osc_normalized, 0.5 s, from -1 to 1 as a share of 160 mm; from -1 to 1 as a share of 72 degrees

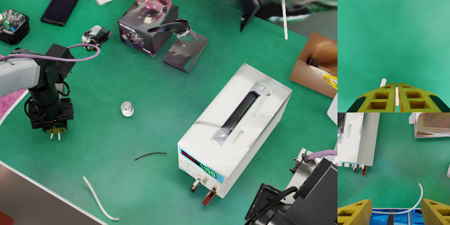R 283 -277 312, 49 0 -87, 0 -100 0, 52. L 315 267 13, -9 -4 -100, 63 -77 -3, 2. Camera 45 -201 947, 42 23 -88, 49 -87 0

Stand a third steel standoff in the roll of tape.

[0.000, 0.000, 0.000, 0.000, 0.000, 0.000, -0.10, 0.432, -0.041, 0.327, 0.151, -0.299, -0.133, 1.00]
